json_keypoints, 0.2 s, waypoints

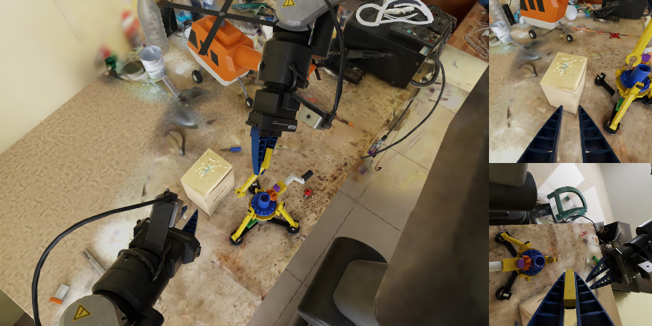R 285 -22 225, -26 72 -64, 25 69 68, 10. L 365 110 145, 22 -84 -50, -97 -25 -1, 20. Camera 156 215 733, 27 -40 -88, -82 -57 0
{"right": {"points": [316.3, -109.0, 301.4, 281.1, -32.5, 214.6, 288.5, -11.7, 235.2]}, "left": {"points": [338.9, 210.4, 205.7, 345.8, 105.0, 145.3, 384.9, 115.2, 145.5]}}

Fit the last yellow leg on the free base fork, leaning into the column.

{"right": {"points": [316.2, -108.9, 301.4, 282.2, -28.9, 218.1, 287.2, -15.1, 231.7]}, "left": {"points": [339.2, 210.9, 205.4, 345.8, 105.3, 145.1, 385.4, 115.6, 145.3]}}
